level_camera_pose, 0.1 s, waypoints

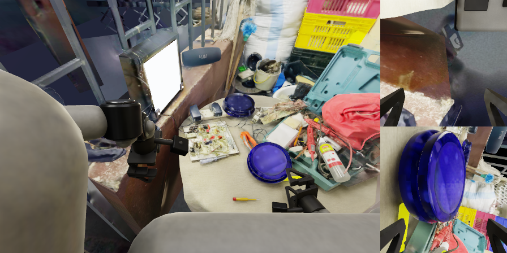R 338 609 310, -15 30 94, -23 -94 27, 89. L -117 461 282, 0 100 -2, -1 -2 -100, 89. Base. Camera 697, -1 73 68, 100 1 0
R584652327485530594477406527089 L471615321500600498499498400089 B500500500

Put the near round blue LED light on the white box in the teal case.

R585653327485530594477406526089 B499500500
